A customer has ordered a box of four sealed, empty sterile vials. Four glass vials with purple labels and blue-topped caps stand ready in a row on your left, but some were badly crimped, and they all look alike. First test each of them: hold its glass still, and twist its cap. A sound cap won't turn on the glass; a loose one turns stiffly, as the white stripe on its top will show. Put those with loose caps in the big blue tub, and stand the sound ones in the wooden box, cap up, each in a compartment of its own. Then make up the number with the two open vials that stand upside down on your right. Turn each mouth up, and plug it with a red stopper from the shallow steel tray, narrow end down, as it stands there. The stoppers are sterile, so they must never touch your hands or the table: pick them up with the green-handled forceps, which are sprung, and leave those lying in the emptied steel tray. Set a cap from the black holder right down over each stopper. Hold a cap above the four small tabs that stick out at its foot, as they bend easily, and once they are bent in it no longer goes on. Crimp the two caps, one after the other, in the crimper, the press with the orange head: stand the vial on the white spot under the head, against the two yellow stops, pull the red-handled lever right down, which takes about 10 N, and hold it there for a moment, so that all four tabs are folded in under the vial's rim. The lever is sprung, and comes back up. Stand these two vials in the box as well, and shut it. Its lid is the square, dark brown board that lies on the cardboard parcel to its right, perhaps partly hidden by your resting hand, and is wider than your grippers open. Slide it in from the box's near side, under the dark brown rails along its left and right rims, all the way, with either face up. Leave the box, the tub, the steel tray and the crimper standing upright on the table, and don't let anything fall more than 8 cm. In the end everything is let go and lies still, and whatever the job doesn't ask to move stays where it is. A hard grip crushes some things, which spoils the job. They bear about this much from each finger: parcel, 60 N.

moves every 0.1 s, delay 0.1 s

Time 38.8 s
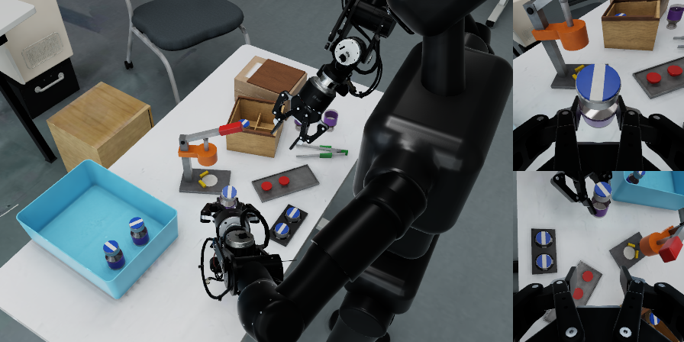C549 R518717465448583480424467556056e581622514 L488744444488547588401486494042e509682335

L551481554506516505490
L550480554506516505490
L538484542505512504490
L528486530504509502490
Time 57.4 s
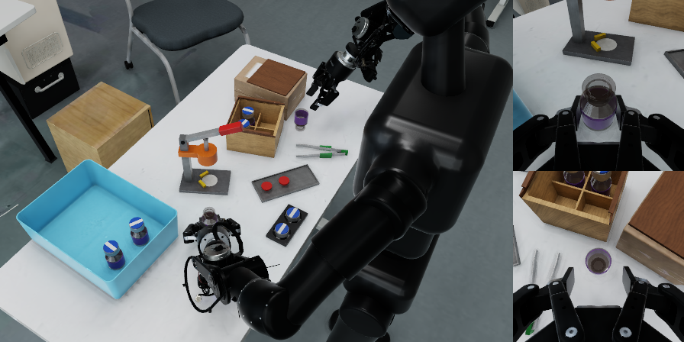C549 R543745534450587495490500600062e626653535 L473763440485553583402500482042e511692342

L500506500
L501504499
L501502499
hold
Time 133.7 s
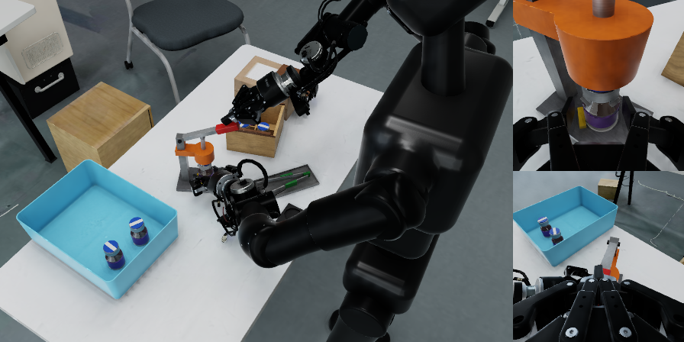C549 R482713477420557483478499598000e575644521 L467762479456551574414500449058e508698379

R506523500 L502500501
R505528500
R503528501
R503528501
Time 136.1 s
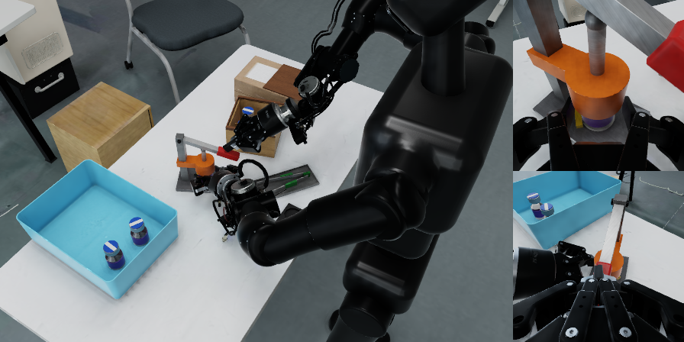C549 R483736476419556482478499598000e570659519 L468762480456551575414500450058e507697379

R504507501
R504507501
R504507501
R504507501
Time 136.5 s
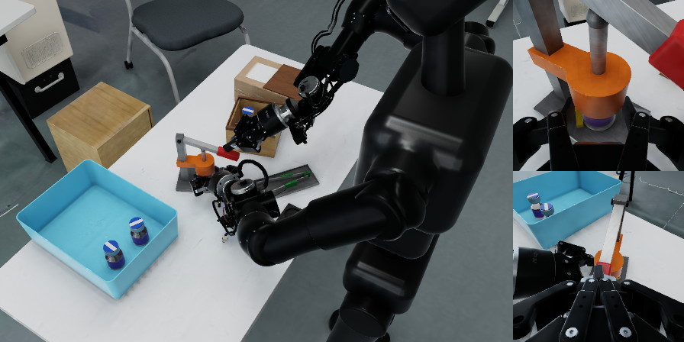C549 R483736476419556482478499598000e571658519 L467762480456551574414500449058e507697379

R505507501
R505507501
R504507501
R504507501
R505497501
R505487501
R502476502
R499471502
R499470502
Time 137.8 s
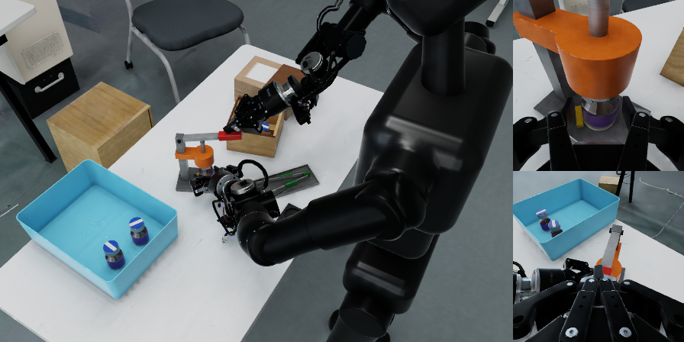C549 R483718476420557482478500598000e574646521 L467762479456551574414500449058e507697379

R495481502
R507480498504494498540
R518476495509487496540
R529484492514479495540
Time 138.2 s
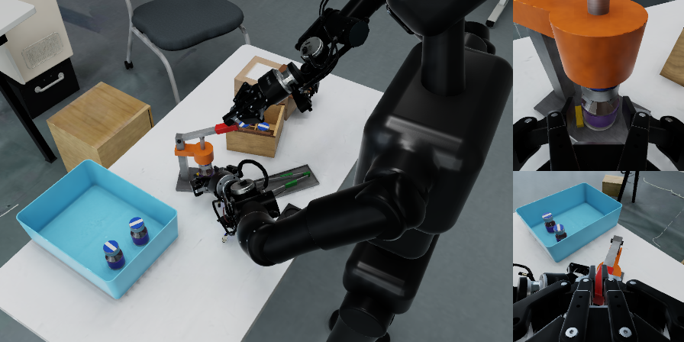C549 R485710475423560480472496596020e577640521 L467762479456551574414500449058e507697379

R536495491518473493526
R540507490519472492513 L500500500500500500460
R539510490519473493505 L500499500500500500460
R540515489519473492500 L500499500500500500460
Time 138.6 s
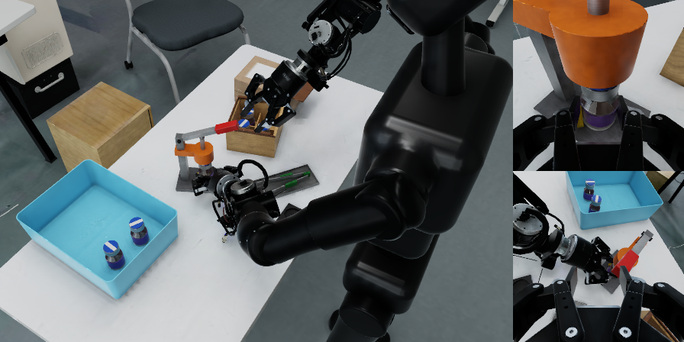C549 R500710470440574470436478574055e583629521 L467762479456551574414500449044e507697379

R539516489519472492500 L500500500500500500460
R532514490515478493500 L500500500500500500460
R525510492511484495500 L500500500500500500460
R513505495506491498500
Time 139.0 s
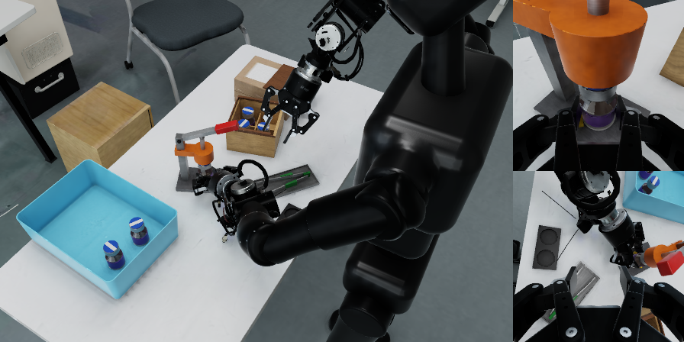C549 R515716466459587471413472540056e582624516 L467762479456551574414500449042e507697379

R504502499502497499500
hold
hold
hold
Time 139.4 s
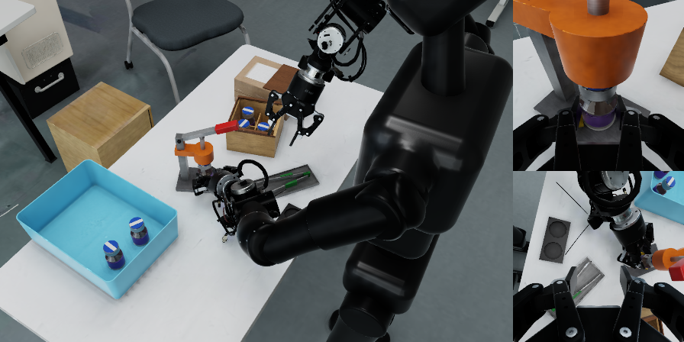C549 R517717466462588472410472534056e581623515 L467762479456551574414500449042e507697379

hold
L504498501
L508496501
L518497501
L525499500
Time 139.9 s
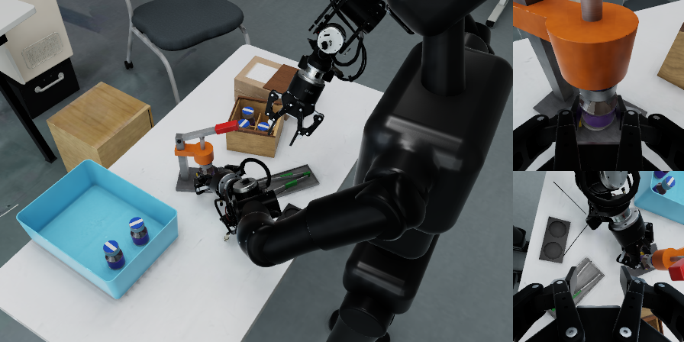C549 R517717466462588472410472534056e581622515 L469761480455550574414500449042e507697378

L533498498500502500490
L535495497501503500490
L539483494505514504490
L542472490508524508490
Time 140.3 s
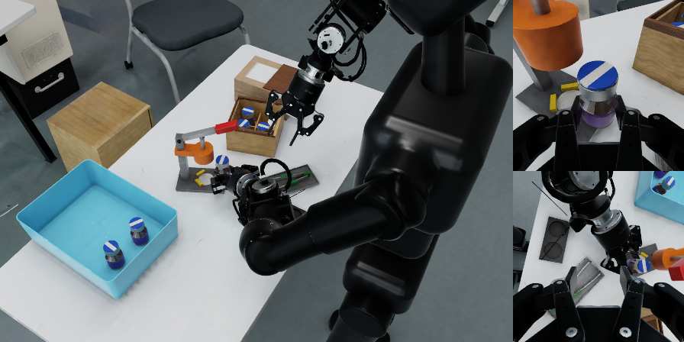C549 R517717466462588472410472534056e581622515 L482759479459548577411499454042e507698374

L540467484509527510490
L541465483510529511490
L540464483510529511490
L539464484509528511490
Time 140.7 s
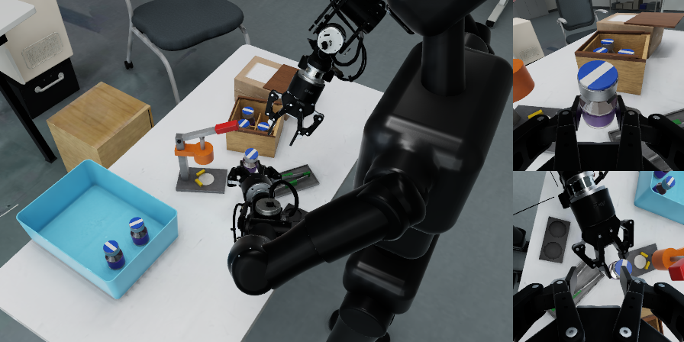C549 R517717466462588472410472534056e581622515 L501745474489532594401489492042e503691361

L530471488507521508490
L520479492506515506490
L510490496503508503490
L503497499
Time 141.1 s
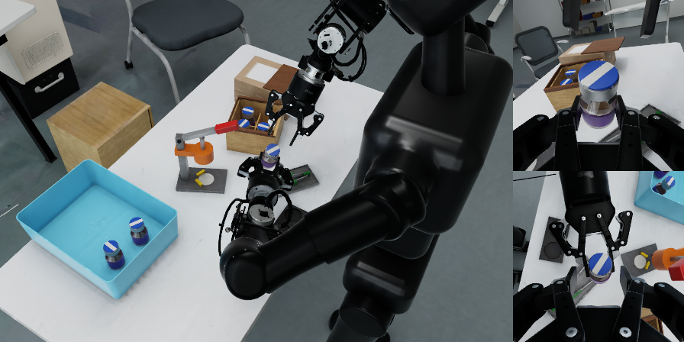C549 R517717466462588472410472534056e581623515 L512735470513523596404477518042e500684356

hold
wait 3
R496508498
R492516496
R492522494
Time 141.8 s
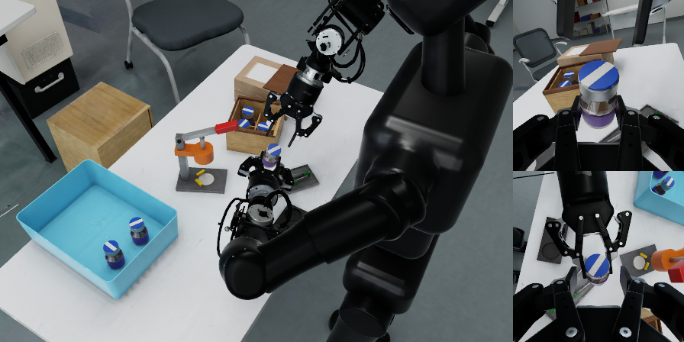C549 R516718465462588472410472534056e580624514 L512734469514523596405477519042e500684356

R492523493
R496515495499500500495
R499507498499500500495
R500503500500500500490
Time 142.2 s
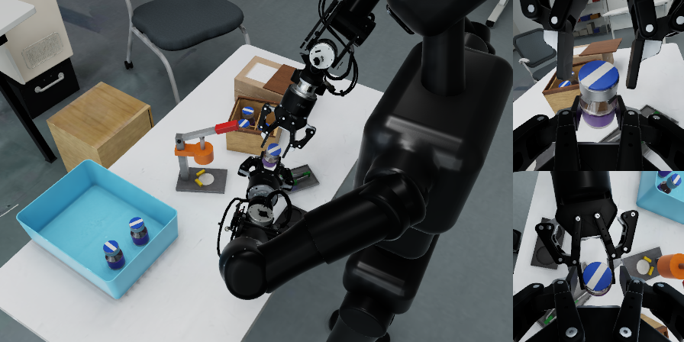C549 R513725463462588472410472534053e574628513 L512734469514523596405477519042e500684356

R500501500500500500490
R500501500500500499490
R500501500500500499490
R500501500500501500490
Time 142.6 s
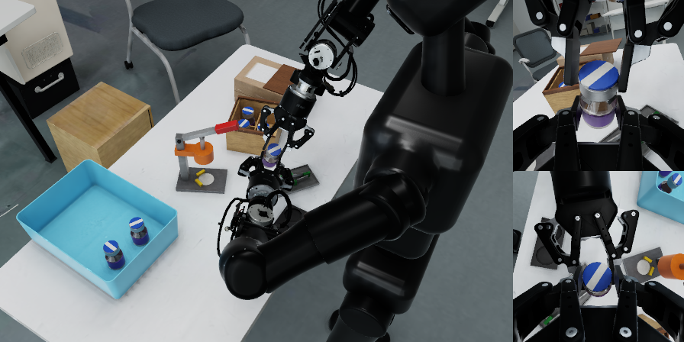C549 R513725463462588472410472534040e574628513 L512734469514523596405477519042e500684356

R501500500500501500490
R501500500500500500490
R500500500500500500495
R500500500500500500495
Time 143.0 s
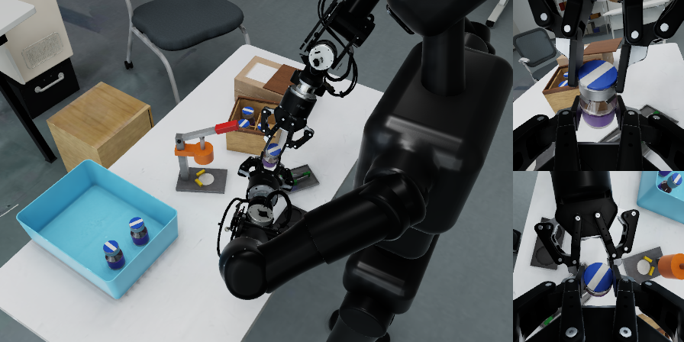C549 R513725463462588472410472534036e574628513 L512734469514523596405477519042e500684356

R500500500500500500495 L500499500500500500520
R500500500500500500505 L500499500500500500520
L500500500500500500517
hold
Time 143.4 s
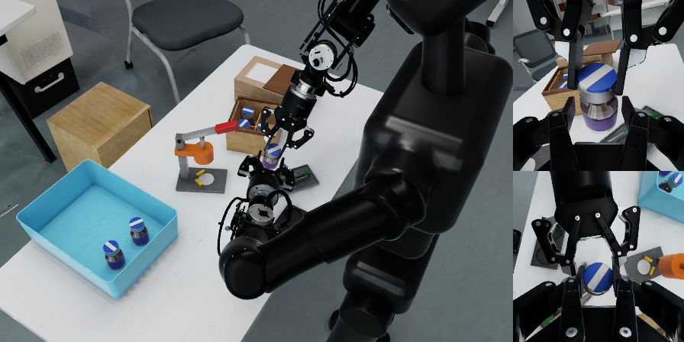C549 R513726463462588472410472534036e574628513 L513734469514523596405477519059e500683355

hold
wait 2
L497497485
L495493470
R499498515497509501500 L484492450495490495500
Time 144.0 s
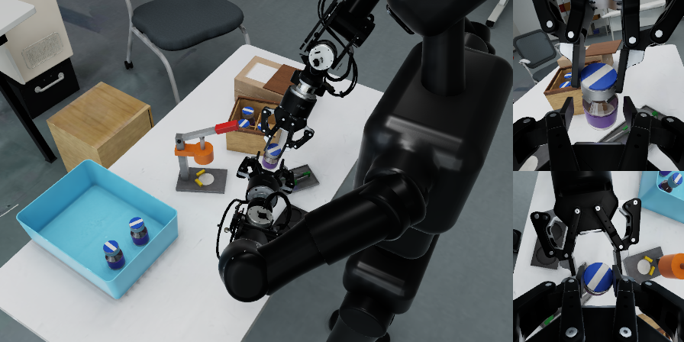C549 R513726463462588472410472534036e575628514 L512733466514522596405477519060e500681352

R498496530495518501500 L475491437491480490500
R499495548493528502500 L470492431488474488500
R498493558492534503500 L468492432487471486500
R499497563491536503500 L476494447490478489500
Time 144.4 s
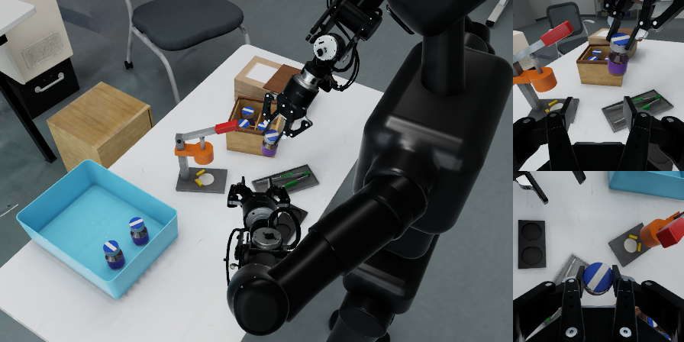C549 R511723477451585478426474562036e582630520 L502728442490534594401493492060e505668333

R499499562491536503500 L483495462493484493500
R500504562490536503500 L491497481496492497500
R498507561491536503500 L499499494
R498512563491536503500
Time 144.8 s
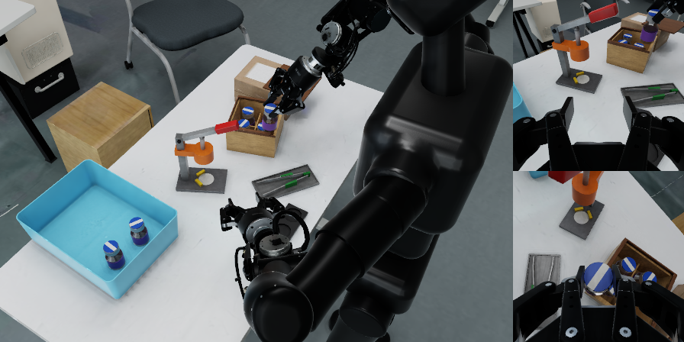C549 R511724503441581496470483594036e593634528 L496727429476543587404500473060e511658325

R497514561491535504500e508520509
R499513550493528502500
R499510536495521501500
R498504518498511501500
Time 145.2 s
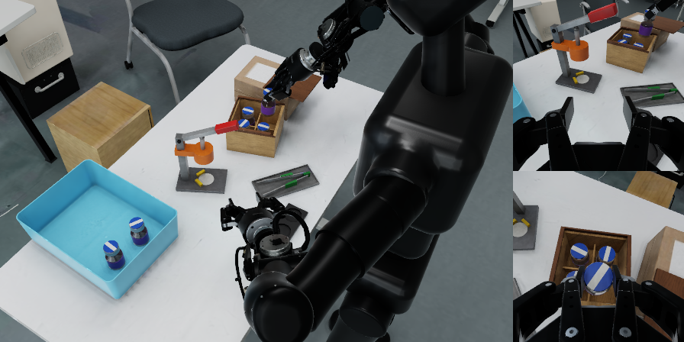C549 R510729526441579514515494599036e596640531 L496727429476543587404500473060e511658325

R499501504
R499499498
R499499499
R499500499
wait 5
R499511500499500498500
R499522500499500497500
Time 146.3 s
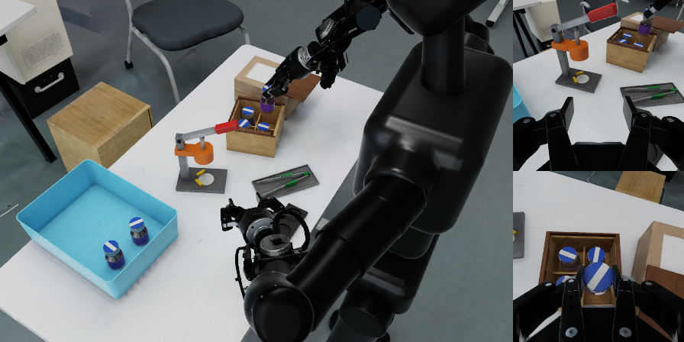C549 R510730528441579517521495598036e595642531 L496727429476543587404500473060e511658325

R501531501
R502536501
R502538500
R502537499
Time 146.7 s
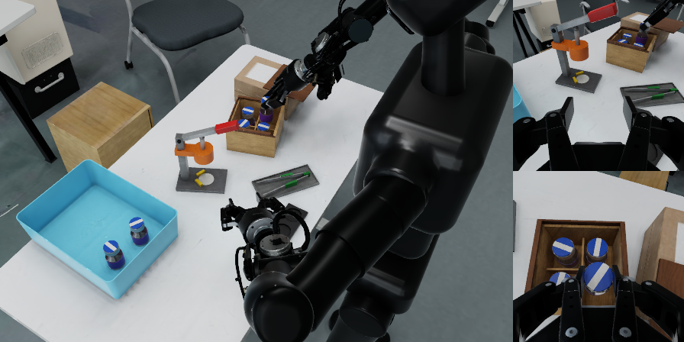C549 R509742529443580517521495598036e590648531 L496727429476543587404500473060e511658325

R502527500
R502518500
R500509501500500499514
R500505500500500499510
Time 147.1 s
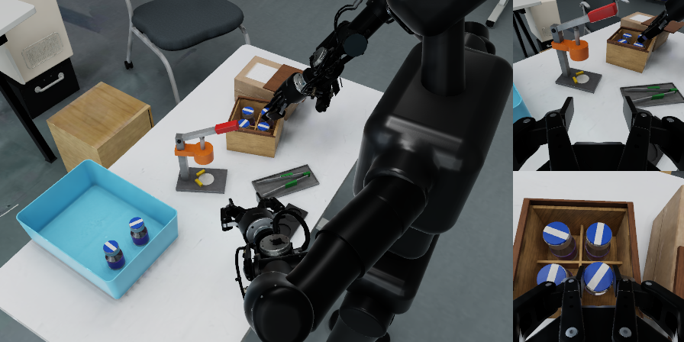C549 R509752528443581516521495598038e587654530 L496727429476543587404500473060e511658325

R501502501500500500506
R502502500
R502502501
R502501501
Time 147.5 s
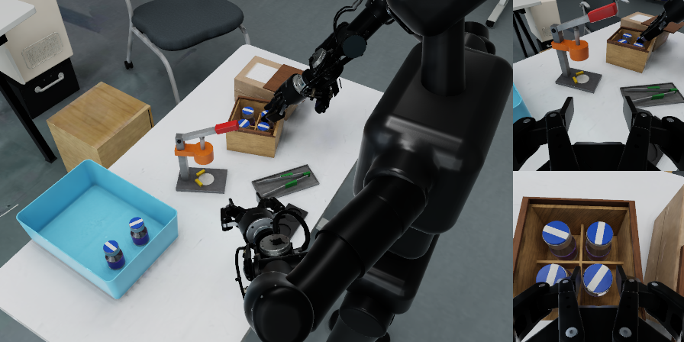C549 R509753528443581516521495598046e587654530 L496727429476543587404500473060e511658325

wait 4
R504487499
R508472497
R518464503495505506495
R529463507490509512495
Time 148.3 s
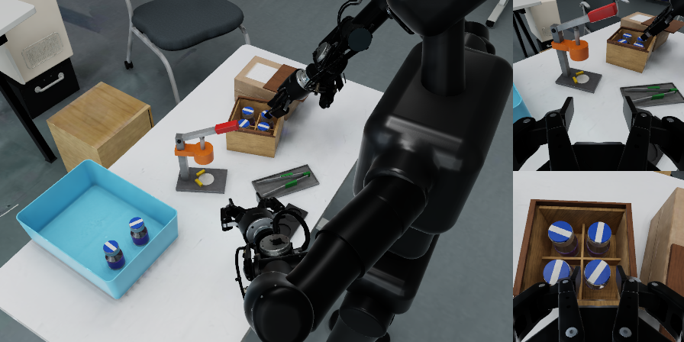C549 R512746528443580515522497598045e592650531 L496727429476543587404500473060e511658325

R542474514484514518490
R547483518480518523490
R553492522478520522490
R551494521478519522492
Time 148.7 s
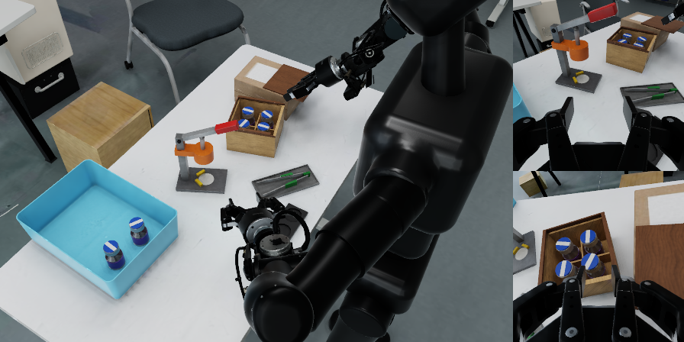C549 R527735532424564510536530588033e616648535 L496727429476543587404500473060e511658325

R545498521479519522495
R540504521479519521500
R531510518479518521500
R525514515480518521500
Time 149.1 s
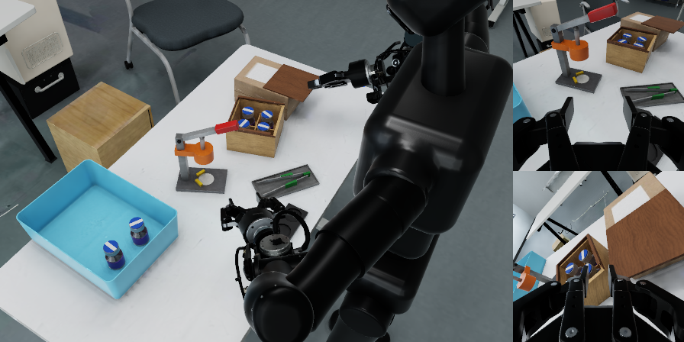C549 R543732540409537516539569561027e630653533 L496727429476543587404500473060e511658325

R517521511479518521500
R516524516475521525500e558586453
R518529522471525529500e560605425
R523532532468531532500e549614400
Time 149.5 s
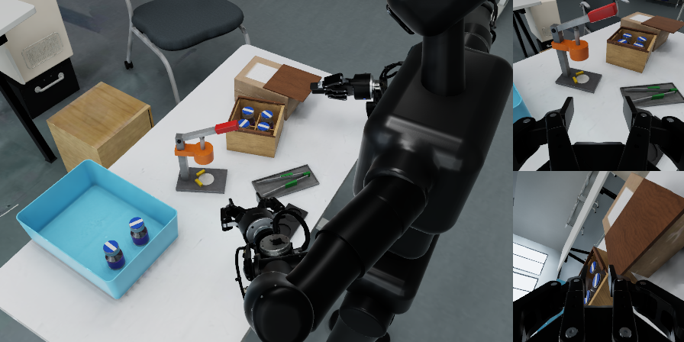C549 R542736539404519520526589538027e638673527 L496727429476543587404500473060e511658325

R531533539470533529500e534603394
R539535541473532524500e517586395
R537531531481524513500e506552426
R524521514490513504500e501521464
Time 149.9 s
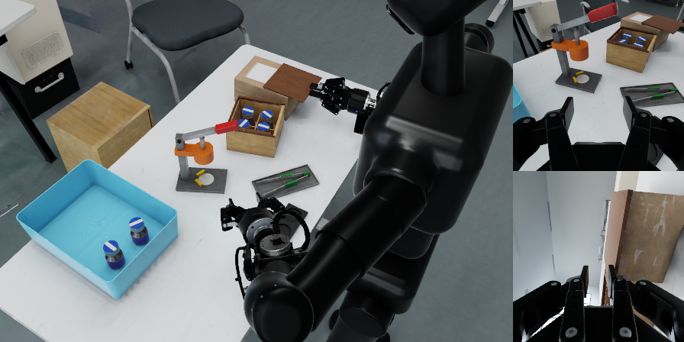C549 R545742547409499542502600506027e647700504 L496727429476543587404500473060e511658325

R506506503498504501500
R501502501
hold
hold
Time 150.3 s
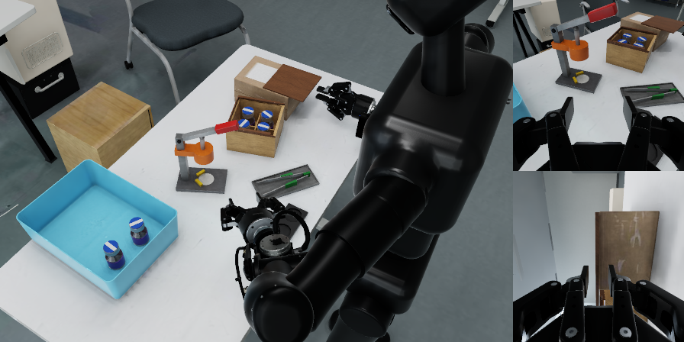C549 R549746549412499548500600501027e647705496 L496727429476543587404500473060e511658325

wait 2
R493500505
R485499509
R480499512
R478499513e481511498
